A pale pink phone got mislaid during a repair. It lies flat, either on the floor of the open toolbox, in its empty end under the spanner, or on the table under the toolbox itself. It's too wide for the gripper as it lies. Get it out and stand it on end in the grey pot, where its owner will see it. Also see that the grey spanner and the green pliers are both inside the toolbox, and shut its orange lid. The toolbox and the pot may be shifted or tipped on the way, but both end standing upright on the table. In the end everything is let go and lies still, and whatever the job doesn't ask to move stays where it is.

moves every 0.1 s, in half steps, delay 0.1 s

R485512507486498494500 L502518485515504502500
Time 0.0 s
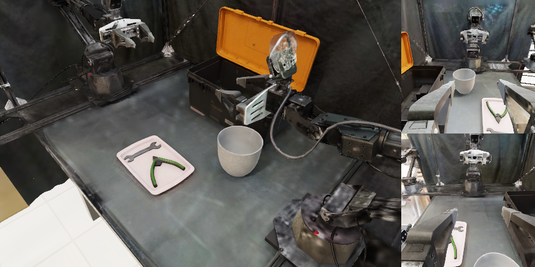C539 R514579391430503572572500570062 L458578450570498429429494430062

R472524513471496488500 L506536471532508503500
R461526516464496484494 L504544459540512502500
R456526513461494482494 L499540456542514500500
R454526508461494482494 L495540456542518500494
R456528505461494482500 L493538456542518500494
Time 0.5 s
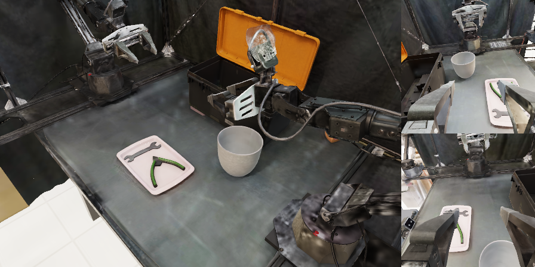C539 R508587394431527567571508570057 L460588445566519427425509434061

R455530503461496482495 L492540459540520500495
R455530503463498482500 L490538461539520499500
R451534502465500481495 L486538462537522499500
R448536501468502478500 L485536463537524499500
R444542500470506478495 L484534467534524500495
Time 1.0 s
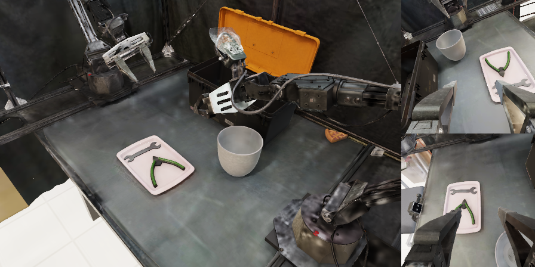C539 R498599395439560552574520564049 L458602437554547430416529454056

R440544502475508478500 L482530470530522501495
R452530502485504484500 L486518475520516502500
R450530501489506485500 L485512477517516501500
R444534500490510486500 L485514477519518501500
R438540496489510485500 L483516478521518500500
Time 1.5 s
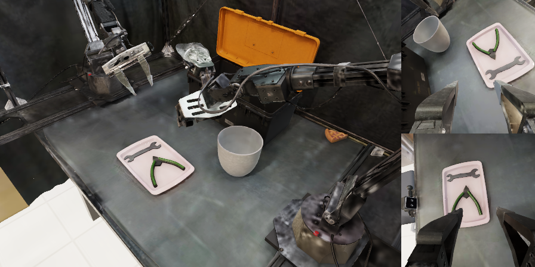C539 R488611395453577544582519554046 L456611434544563436410535473051

R437542492491510484494 L483516478519520501500
R437542492492512486494 L483514478518520499500
R436542490492514486500 L482516481519520501500
R456522492498508492500 L487504483512514498500
R459522489500510492500 L485504484510514499494
